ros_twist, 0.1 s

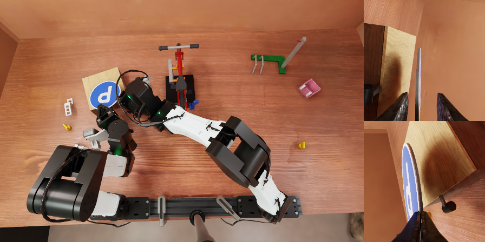R 369 256 122, 42 78 -47, -23 -41 -88, 4. L 334 314 117, 79 58 -18, 10 16 98, 28. Camera 60 23 786, 32 2 -95, -1 -100 -2

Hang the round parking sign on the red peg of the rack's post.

right_twist: {linear: {x: 0.000, y: 0.000, z: 0.000}, angular: {x: 0.00, y: 0.00, z: 0.00}}
right_gripper: {position: 0.000}
left_twist: {linear: {x: 0.011, y: 0.013, z: -0.003}, angular: {x: -0.02, y: -0.01, z: 0.03}}
left_gripper: {position: 0.028}
